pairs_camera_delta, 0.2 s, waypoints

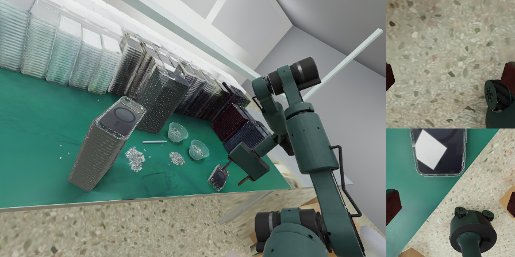R 175 209 821, -56 69 47, 72 68 -14, 86. L -683 723 27, -70 50 50, 50 -15 85, 86. Base. Head -60 52. Camera 550, 56 -69 -47

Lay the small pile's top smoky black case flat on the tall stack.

R: position x=+3 y=-6 z=+10 rotation rx=+0.5 ry=+0.0 rz=-0.4 | L: position x=+0 y=+0 z=+0 | head pan=+0.1 tilt=+0.0
